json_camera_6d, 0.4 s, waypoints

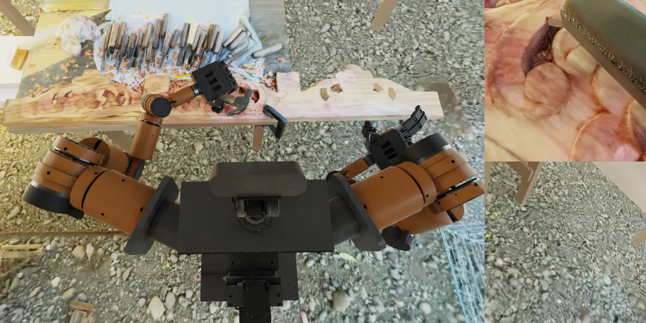R 581 -152 1105, 1 -56 83, -100 -1 1, 150, tips -94 -46 167, -184 -207 116, -160 -231 111, -37 -91 43, -19 -109 35. L -85 -285 1165, -12 21 97, 35 -91 24, 33, tips -94 75 148, -104 124 147, -67 126 146, -37 90 43, -18 109 36. Camera 1037, -1 -32 -95
{"right": {"position": [0.581, -0.152, 1.105], "rotation": [-0.002, 0.831, 0.556, -1.000, -0.006, 0.006], "gripper": 0.150, "thumb": [-0.094, -0.046, 0.167], "index": [-0.184, -0.207, 0.116], "middle": [-0.160, -0.231, 0.111], "ring": [-0.037, -0.091, 0.043], "little": [-0.019, -0.109, 0.035]}, "left": {"position": [-0.085, -0.285, 1.165], "rotation": [-0.930, -0.367, -0.037, 0.348, -0.906, 0.240], "gripper": 0.033, "thumb": [-0.094, 0.075, 0.148], "index": [-0.104, 0.124, 0.147], "middle": [-0.067, 0.126, 0.146], "ring": [-0.037, 0.090, 0.043], "little": [-0.018, 0.109, 0.036]}}

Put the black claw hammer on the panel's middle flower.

{"right": {"position": [0.581, -0.152, 1.105], "rotation": [-0.002, 0.831, 0.556, -1.000, -0.006, 0.006], "gripper": 0.150, "thumb": [-0.094, -0.046, 0.167], "index": [-0.184, -0.207, 0.116], "middle": [-0.160, -0.231, 0.112], "ring": [-0.038, -0.091, 0.042], "little": [-0.019, -0.109, 0.035]}, "left": {"position": [-0.085, -0.284, 1.166], "rotation": [-0.930, -0.366, -0.037, 0.348, -0.906, 0.240], "gripper": 0.032, "thumb": [-0.094, 0.075, 0.148], "index": [-0.104, 0.124, 0.147], "middle": [-0.068, 0.126, 0.146], "ring": [-0.037, 0.091, 0.042], "little": [-0.018, 0.109, 0.036]}}
